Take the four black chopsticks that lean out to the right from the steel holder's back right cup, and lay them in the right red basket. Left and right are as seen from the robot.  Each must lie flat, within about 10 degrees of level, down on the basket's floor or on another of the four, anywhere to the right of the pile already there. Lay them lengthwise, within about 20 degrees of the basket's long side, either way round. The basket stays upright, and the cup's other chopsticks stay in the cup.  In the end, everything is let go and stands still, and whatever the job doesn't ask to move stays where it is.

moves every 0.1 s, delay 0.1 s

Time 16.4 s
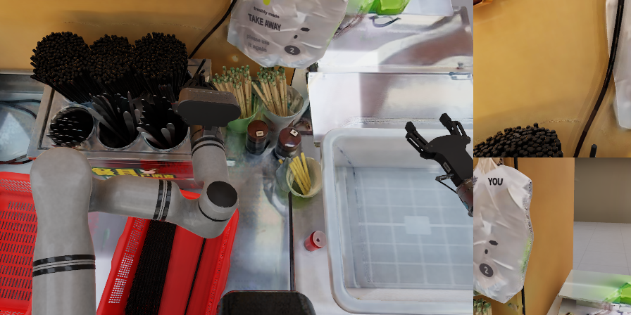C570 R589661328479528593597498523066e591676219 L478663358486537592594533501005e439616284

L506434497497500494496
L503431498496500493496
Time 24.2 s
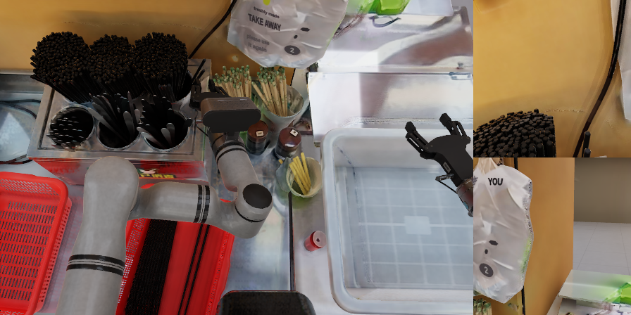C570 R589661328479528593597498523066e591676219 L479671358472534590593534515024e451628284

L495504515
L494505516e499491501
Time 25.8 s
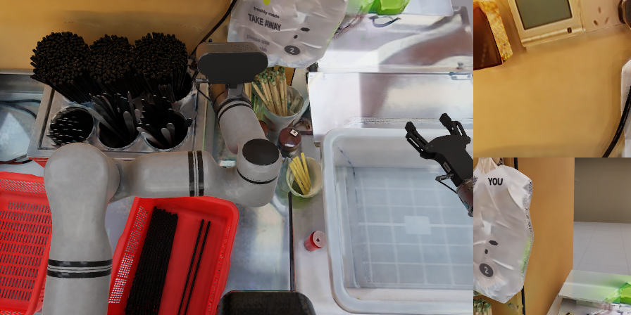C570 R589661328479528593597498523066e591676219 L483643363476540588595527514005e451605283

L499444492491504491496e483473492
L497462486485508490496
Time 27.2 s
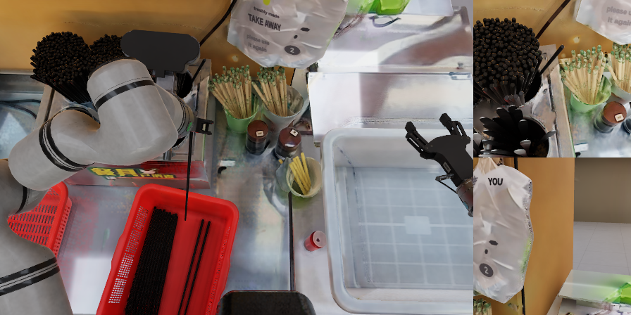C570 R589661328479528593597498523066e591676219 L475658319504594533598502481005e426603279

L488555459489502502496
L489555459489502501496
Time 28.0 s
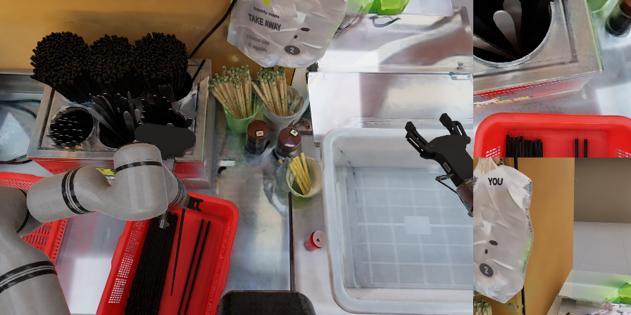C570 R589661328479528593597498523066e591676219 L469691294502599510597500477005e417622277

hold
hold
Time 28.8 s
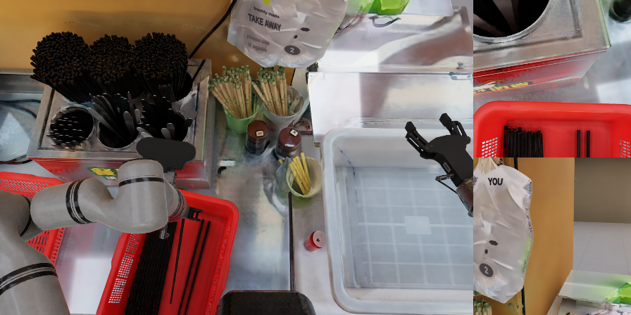C570 R589661328479528593597498523066e591676219 L468698289501600510597501477005e415627276

L496540480499500499496
L500540494501499499496
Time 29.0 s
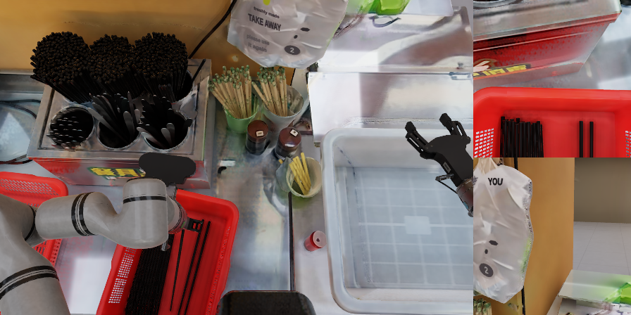C570 R589661328479528593597498523066e591676219 L467706285501600509597501477005e414632274

L503540507503499498496
L506539514506500498496e498533484
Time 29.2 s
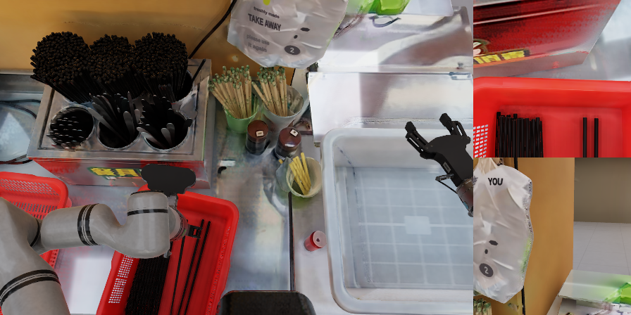C570 R589661328479528593597498523066e591676219 L468716286503599512597500477005e413640271

L505539514506500498496e499533483
L506538511506500497496
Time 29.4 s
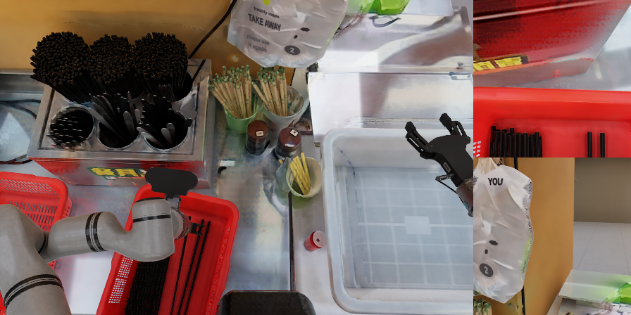C570 R589661328479528593597498523066e591676219 L468722289503599516597501477005e413644268

L504537509506499498496
L503532506505500498496
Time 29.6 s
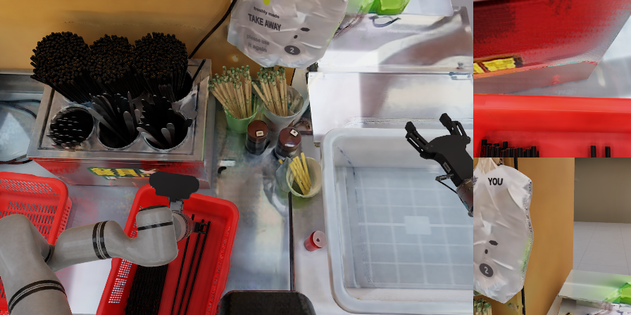C570 R589661328479528593597498523066e591676219 L469732292504598522597501478005e412651264

L503527504504500498496
L501523503503500499496
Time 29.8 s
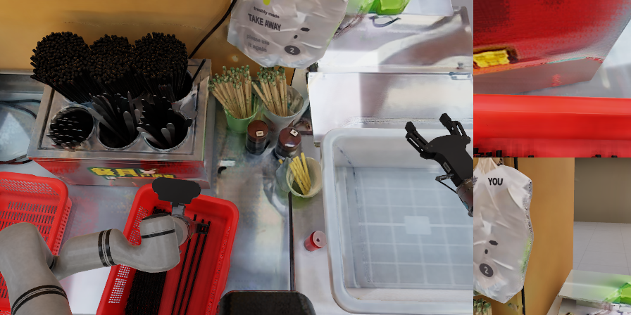C570 R589661328479528593597498523066e591676219 L469737293506597525597500477005e412654261

L501519502503500499496
L501510501
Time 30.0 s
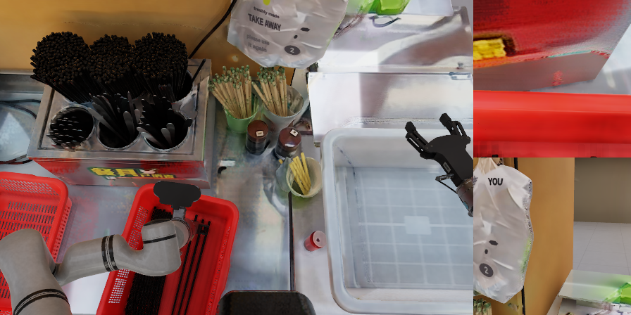C570 R589661328479528593597498523066e591676219 L469741293506596526597500477005e412656259

L500503500
hold
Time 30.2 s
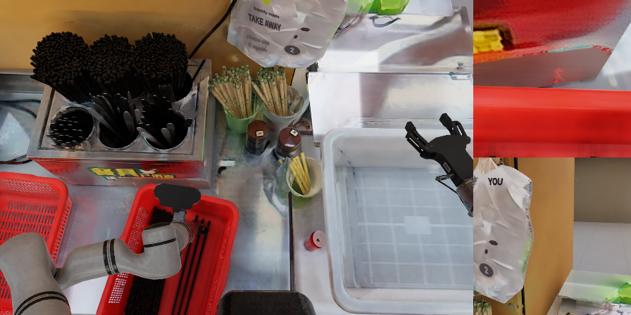C570 R589661328479528593597498523066e591676219 L470742293506596527597500477005e412657258

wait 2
L500490501500500500514
L500479502500500500513
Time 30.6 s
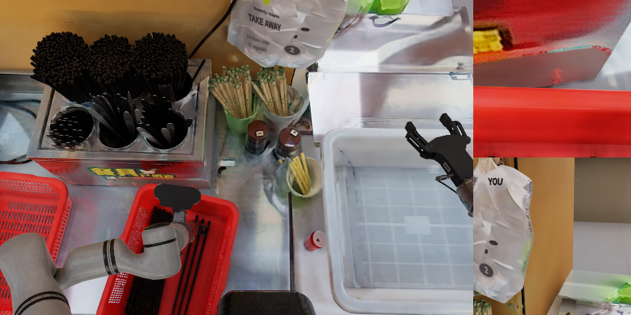C570 R589661328479528593597498523066e591676219 L470741293507596527597500477007e412656259

L500460506501500500512
L499447508
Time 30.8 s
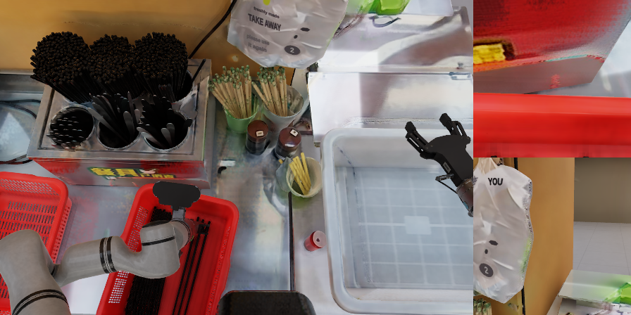C570 R589661328479528593597498523066e591676219 L470733293507596527598499478017e412653261

L499439516504500501500
L499437521507500501500e506477519
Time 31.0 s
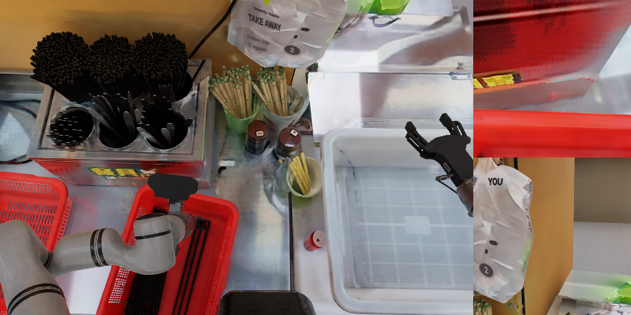C570 R589661328479528593597498523066e591676219 L470724295507596528598499478019e412649264

L500437525510500501505e509479518
L501439525511499501505
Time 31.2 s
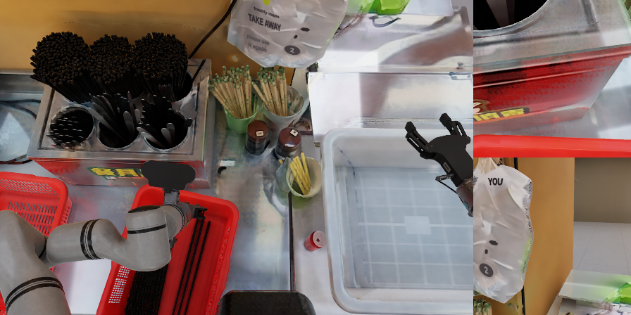C570 R589661328479528593597498523066e591676219 L470708301506593535598501479020e413643269

L505440532513500503505
L507442537515501505500
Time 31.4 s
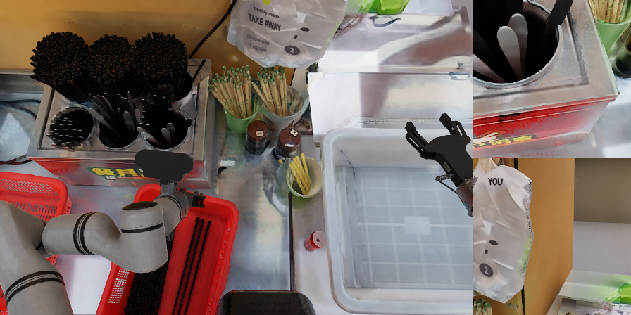C570 R589661328479528593597498523066e591676219 L470699305505591541598504480023e416638273

L512446542518501507500
L515451545520501509500
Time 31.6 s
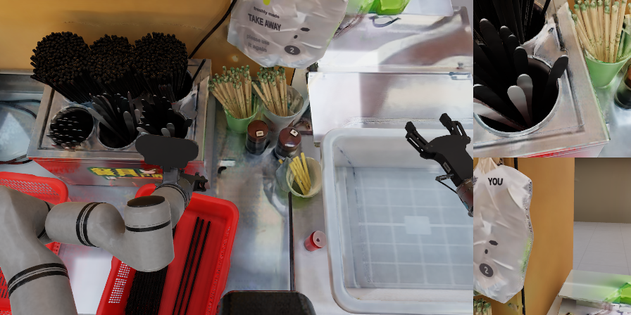C570 R589661328479528593597498523066e591676219 L471687314501586551598510481025e421631277

L519458546521501511500
L520463546521501512500
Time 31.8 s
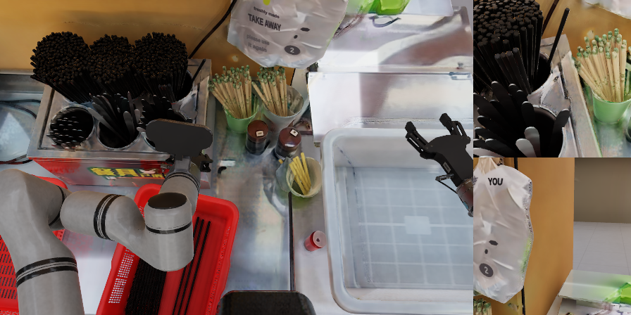C570 R589661328479528593597498523066e591676219 L474676326493575566596524484025e430625282

L519471548520497510500e541481508
L517478550520493508500e541489504
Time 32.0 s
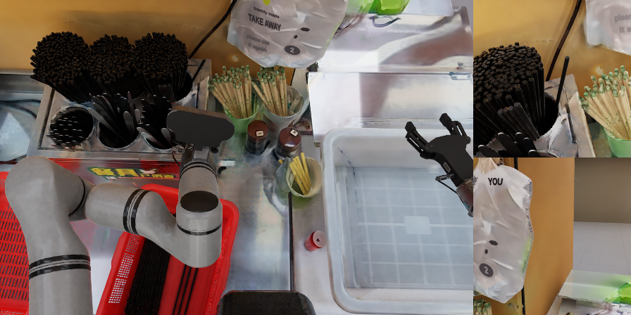C570 R589661328479528593597498523066e591676219 L477670336485564575594534490025e438621284

L514489548519489505500
L511501544517486502500
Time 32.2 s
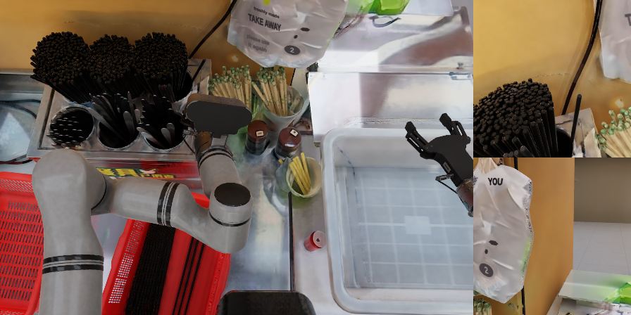C570 R589661328479528593597498523066e591676219 L478668345477555580593538500025e445621285

L509508538514486500500
L509509535513487500500
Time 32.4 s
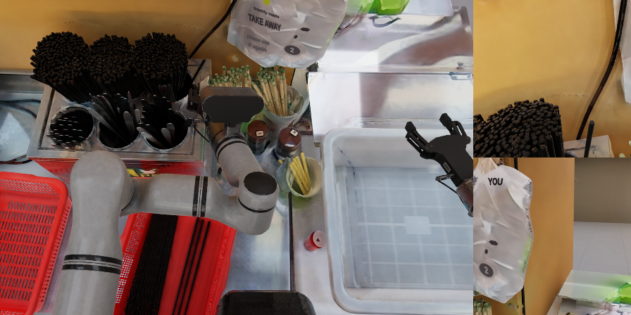C570 R589661328479528593597498523066e591676219 L478669356465543583591537519025e456625284

L508507525509491500500
L509506515506495500500
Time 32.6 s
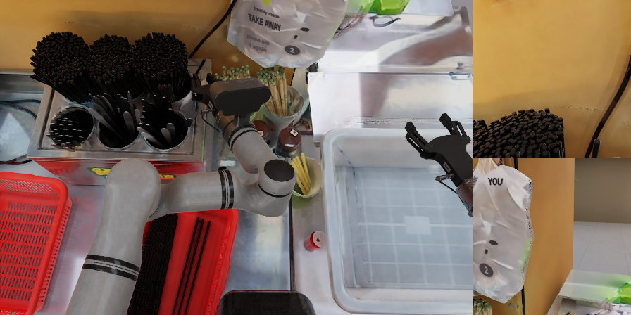C570 R589661328479528593597498523066e591676219 L479670362458537583589536529025e463628282

L505502507503498500500
L504501501
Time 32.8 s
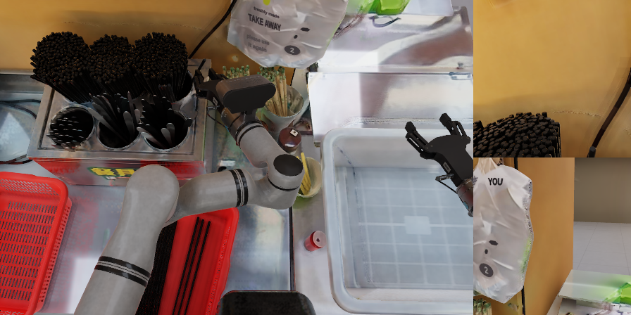C570 R589661328479528593597498523066e591676219 L480671364456534583588535532025e466630281

hold
hold
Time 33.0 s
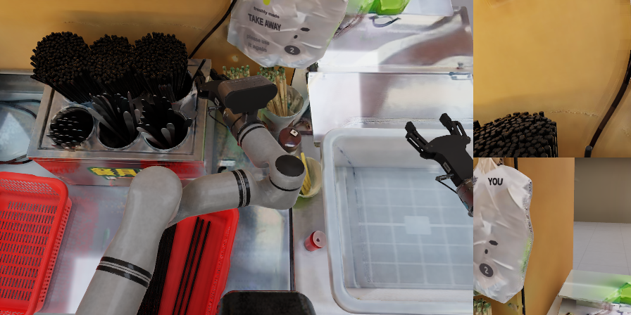C570 R589661328479528593597498523066e591676219 L480671364456534583588535532025e467630281

hold
L499500505
L497502511
L495504514
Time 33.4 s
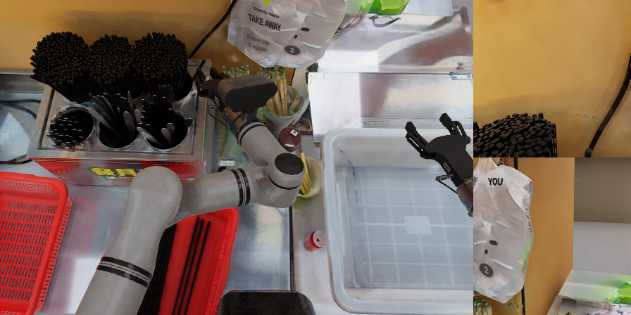C570 R589661328479528593597498523066e591676219 L479671366456534583588535532025e467630281

L493506514
L494506511e501496500
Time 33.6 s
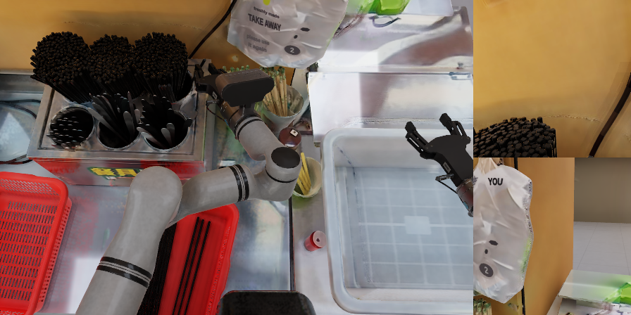C570 R589661328479528593597498523066e591676219 L478672369457534583588535532025e467630281

L495505509e502495500
L498500505500500500475
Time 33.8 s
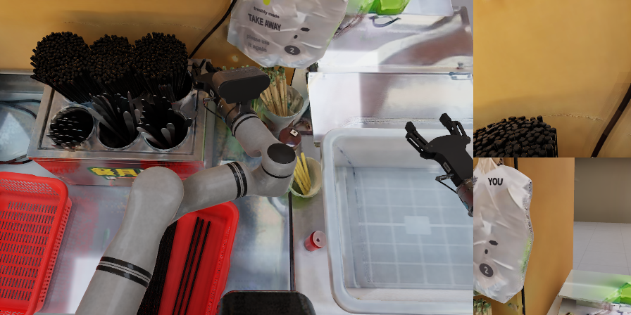C570 R589661328479528593597498523066e591676219 L477673371456534583588535532025e467630281

L499500501500500500475
L500500500500500500487
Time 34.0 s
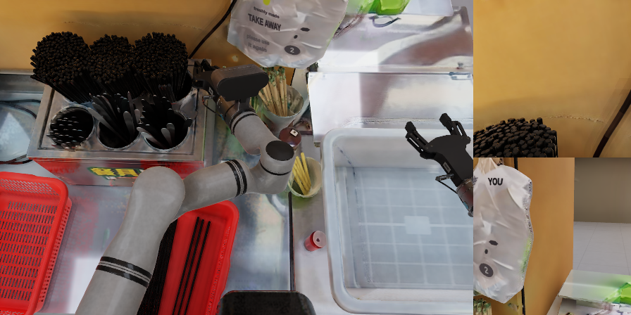C570 R589661328479528593597498523066e591676219 L476673371456534583588535532006e467629281

L501500500500500500495
L505491500500500500495
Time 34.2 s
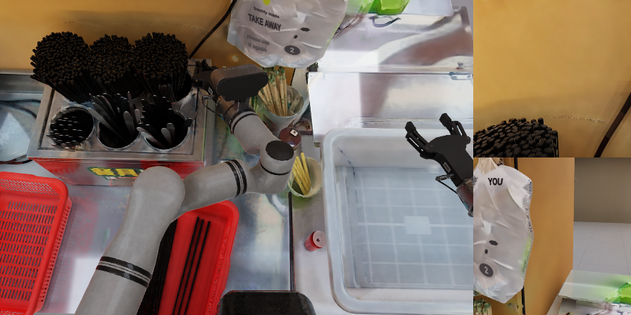C570 R589661328479528593597498523066e591676219 L476673372456534583588535532006e467629281

L508481499500500500495
L512462498500500498495
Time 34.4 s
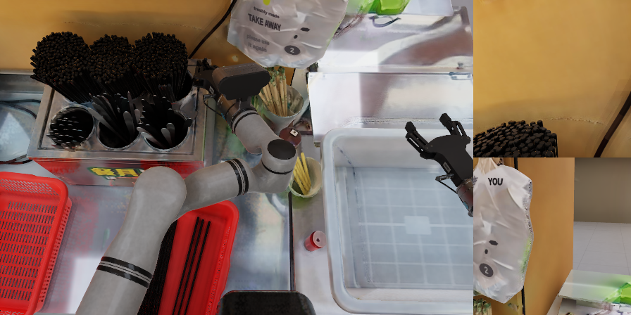C570 R589661328479528593597498523066e591676219 L478670371456534583588536532005e468627281

L514448498500500496495
L511436499501500494495
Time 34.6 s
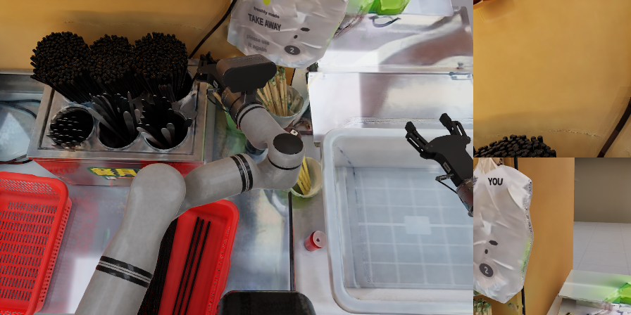C570 R589661328479528593597498523066e591676219 L481660371457536583589534531005e468621281

L507433499500500493495
L503430500499499492495
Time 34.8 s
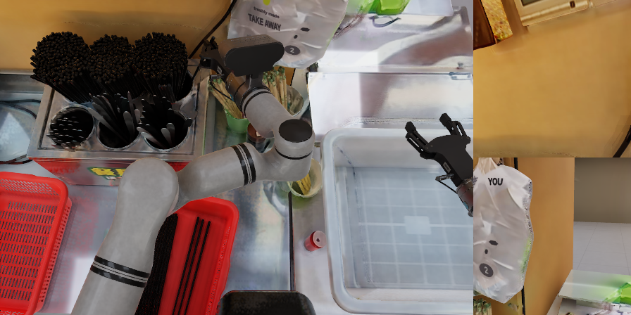C570 R589661328479528593597498523066e591676219 L483647371459538583590530531005e468613281

L503430500499499491495
L502444491495506490495
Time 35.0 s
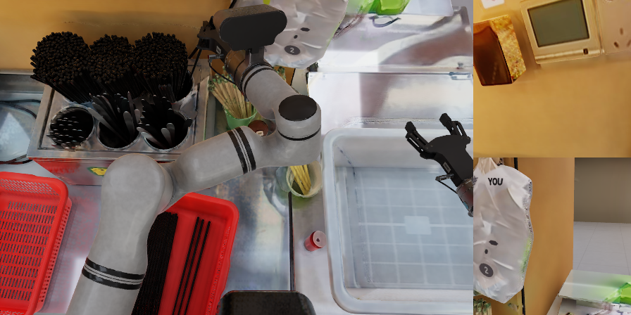C570 R589661328479528593597498523066e591676219 L483633371461542582592525531005e466605280

L500459482490512490496
L490473479488513491496
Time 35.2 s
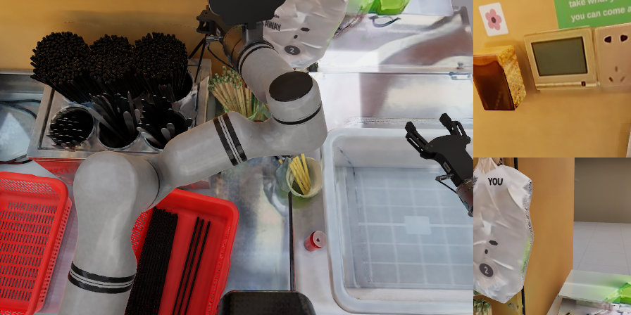C570 R589661328479528593597498523066e591676219 L486625367473550582596520519005e460598280

L489482478487514491496
L488490476485515492496
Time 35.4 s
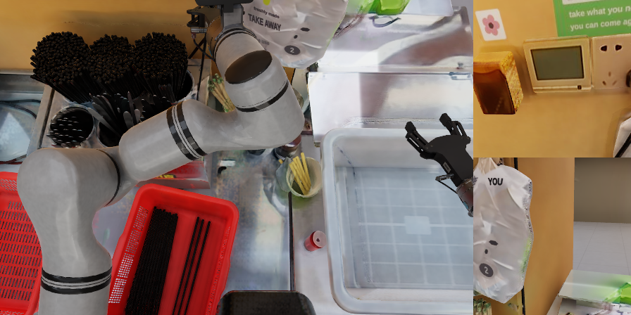C570 R589661328479528593597498523066e591676219 L485622362486559579599516506005e451593279

L489491475485514493496
L489506470482510495495e480497498
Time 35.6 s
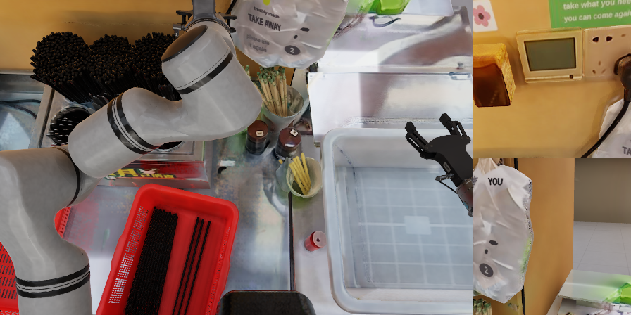C570 R589661328479528593597498523066e591676219 L483620356498568573599511493005e444591278

L490519466480507497495e490500500
L490537460479504499495
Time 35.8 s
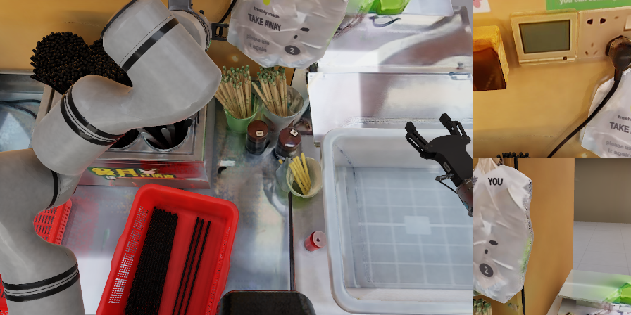C570 R589661328479528593597498523066e591676219 L482624349503578563599507486005e441591278

L490545456481503500496
L488551457484502501496
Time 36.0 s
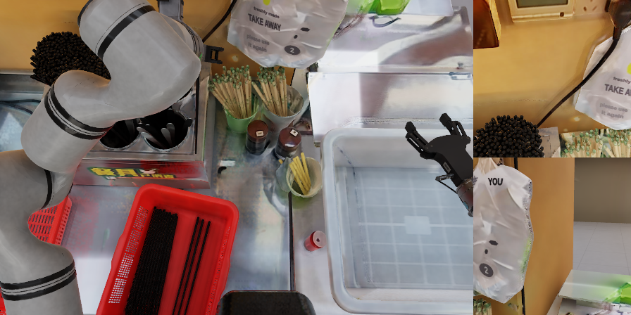C570 R589661328479528593597498523066e591676219 L481633340505586551599504483005e438593279

L487553459486502502496
L487555459487502502496
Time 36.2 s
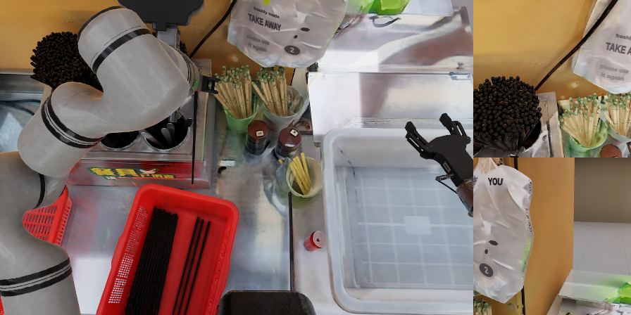C570 R589661328479528593597498523066e591676219 L479640334505589545598503482005e435597280

L487555460489501502496
L487555460489501502496e476524499
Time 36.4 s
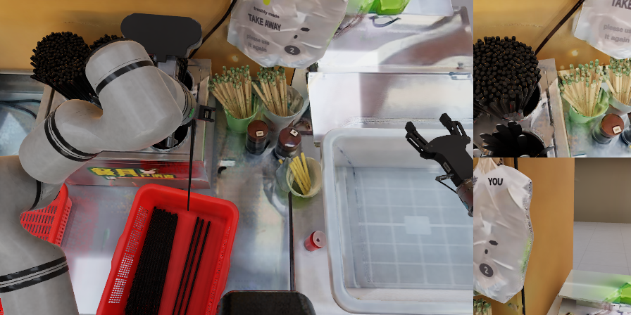C570 R589661328479528593597498523066e591676219 L477654323505593536598502481005e430604280

L488554459489502502496e477522497
L487553460489502502496
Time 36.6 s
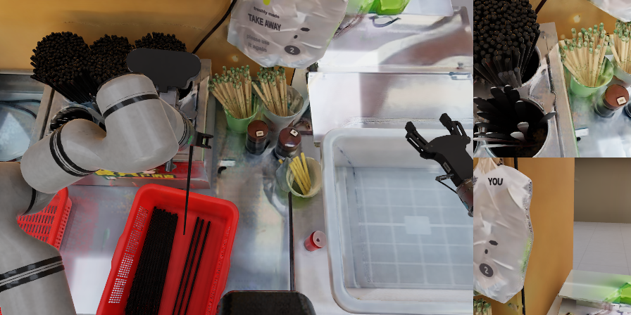C570 R589661328479528593597498523066e591676219 L475665315504596529598502479005e425609280

L487554460489501502496
L489551462490501501496
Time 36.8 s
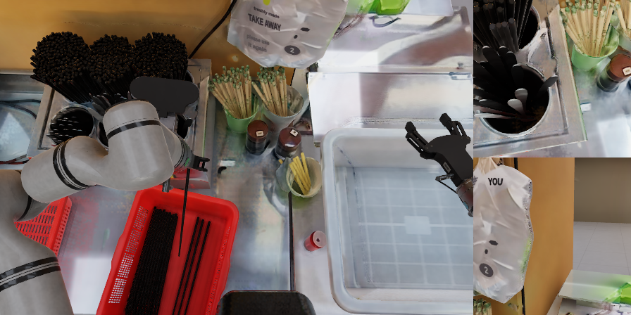C570 R589661328479528593597498523066e591676219 L472676307503598521598502479005e422615279

L490546464490501501496
L493534474493500501496
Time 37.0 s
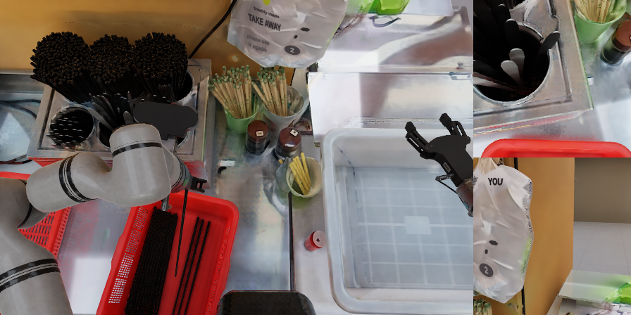C570 R589661328479528593597498523066e591676219 L471686299503599515597501478005e419620278

L496524482495501501496
L498511492
